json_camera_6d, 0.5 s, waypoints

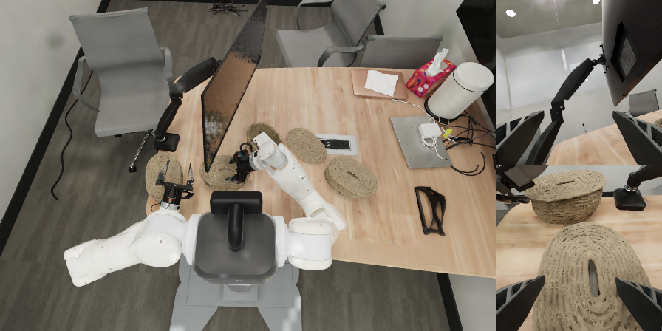R -79 25 1200, -72 25 65, 11 -88 46, 79. L -281 -3 1122, 21 -97 10, 96 22 19, 79. Camera 1204, 1 -46 -89
{"right": {"position": [-0.079, 0.025, 1.200], "rotation": [-0.690, -0.397, -0.605, 0.106, -0.883, 0.458], "gripper": 0.079}, "left": {"position": [-0.281, -0.003, 1.122], "rotation": [0.210, -0.052, -0.976, 0.955, 0.223, 0.194], "gripper": 0.079}}

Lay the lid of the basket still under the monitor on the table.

{"right": {"position": [-0.093, 0.040, 1.196], "rotation": [-0.693, -0.365, -0.621, 0.056, -0.887, 0.459], "gripper": 0.079}, "left": {"position": [-0.281, -0.003, 1.122], "rotation": [0.210, -0.052, -0.976, 0.955, 0.223, 0.194], "gripper": 0.079}}
